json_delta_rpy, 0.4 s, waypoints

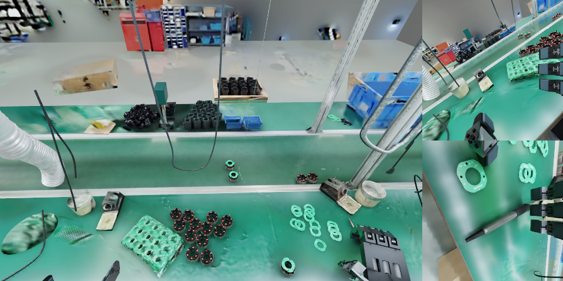R 308 -507 25, 16 -10 -98, -53 83 -17, 97, tips -114 -48 141, -146 -156 135, -122 -179 135, -95 -196 128. L 218 409 141, 89 29 -35, 30 -95 -3, 114, tips -111 41 144, -161 174 130, -136 197 130, -109 215 122. Base. Camera 41 2 816, 75 0 -66, 0 -100 0

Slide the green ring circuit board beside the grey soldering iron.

{"right": {"position": {"x": -10.0, "y": -7.5, "z": 0.4}, "rotation": {"roll": -0.1, "pitch": 0.0, "yaw": -0.4}, "grip": 0.84, "thumb": {"thumb_x": -0.3, "thumb_y": 0.0, "thumb_z": 0.0}, "index": {"index_x": -0.3, "index_y": -0.4, "index_z": -0.2}, "middle": {"middle_x": -0.2, "middle_y": -0.2, "middle_z": -0.1}, "ring": {"ring_x": -0.4, "ring_y": -0.5, "ring_z": -0.2}}, "left": {"position": {"x": 0.1, "y": -0.2, "z": 0.0}, "thumb": {"thumb_x": -0.3, "thumb_y": 0.1, "thumb_z": 0.0}, "index": {"index_x": 0.4, "index_y": -0.4, "index_z": 0.2}, "middle": {"middle_x": 0.5, "middle_y": -0.6, "middle_z": 0.3}, "ring": {"ring_x": 0.0, "ring_y": -0.1, "ring_z": 0.0}}}
